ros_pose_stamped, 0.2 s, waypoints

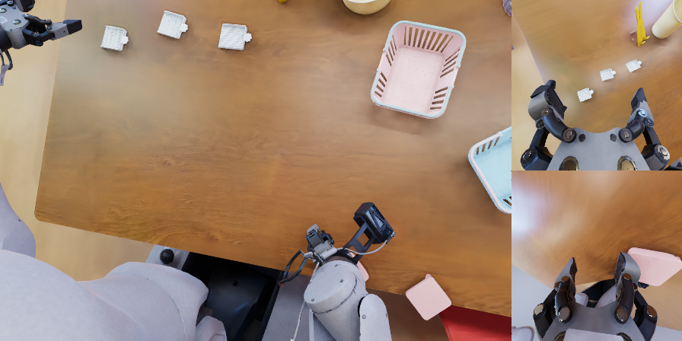R 206 -236 24, 18 29 -94, -51 -79 -34, 70. L 452 344 238, 77 -23 -59, -26 -97 3, 121. Camera 323 -276 854, -4 26 -97, 35 -90 -26
right_pose: {position: {x: 0.2058, y: -0.2356, z: 0.0236}, orientation: {x: -0.945, y: 0.277, z: -0.048, w: 0.166}}
right_gripper: {position: 0.0702}
left_pose: {position: {x: 0.4522, y: 0.3439, z: 0.2378}, orientation: {x: 0.885, y: -0.109, z: 0.446, w: 0.073}}
left_gripper: {position: 0.1206}

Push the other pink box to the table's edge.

right_pose: {position: {x: 0.2028, y: -0.2394, z: 0.0235}, orientation: {x: -0.946, y: 0.274, z: -0.049, w: 0.167}}
